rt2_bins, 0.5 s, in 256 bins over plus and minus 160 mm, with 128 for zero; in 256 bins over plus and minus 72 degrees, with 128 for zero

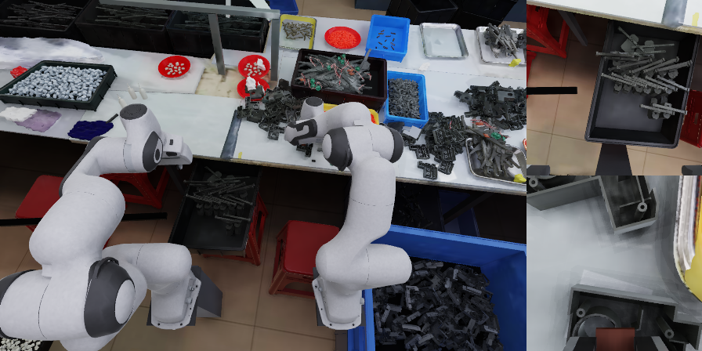R 640 -222 32, -2 3 -100, -6 -100 -3, 21. L 336 310 318, 2 0 -100, 3 -100 0, 78. Camera -183 -32 1155, 50 1 -87, 0 -100 -1

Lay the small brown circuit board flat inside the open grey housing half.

0 128 128 127 128 128 127 190 128 128 128 128 128 128 1
